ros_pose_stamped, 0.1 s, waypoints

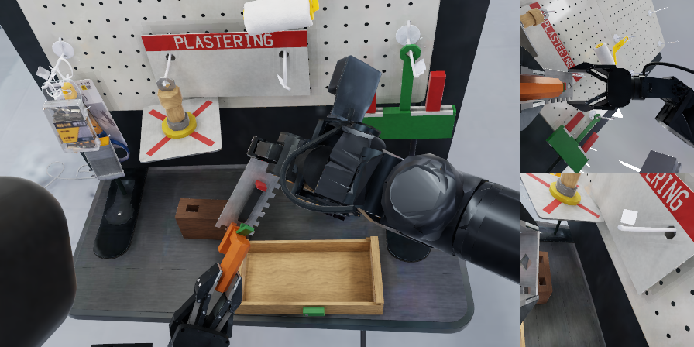R 505 -116 316, 65 46 -60, 2 -80 -60, 60. L 372 -39 206, 65 -44 62, 0 -81 -59, 24. Camera 9 -202 883, 63 14 -76, 8 -99 -12
right_pose: {position: {x: 0.5050, y: -0.1163, z: 0.3157}, orientation: {x: -0.889, y: 0.101, z: -0.333, w: 0.297}}
right_gripper: {position: 0.0596}
left_pose: {position: {x: 0.3719, y: -0.0389, z: 0.2058}, orientation: {x: -0.328, y: 0.289, z: -0.893, w: 0.108}}
left_gripper: {position: 0.0240}

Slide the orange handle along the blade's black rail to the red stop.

right_pose: {position: {x: 0.5045, y: -0.1157, z: 0.3153}, orientation: {x: -0.891, y: 0.099, z: -0.329, w: 0.298}}
right_gripper: {position: 0.0467}
left_pose: {position: {x: 0.3750, y: -0.0409, z: 0.2081}, orientation: {x: -0.327, y: 0.288, z: -0.893, w: 0.108}}
left_gripper: {position: 0.0107}
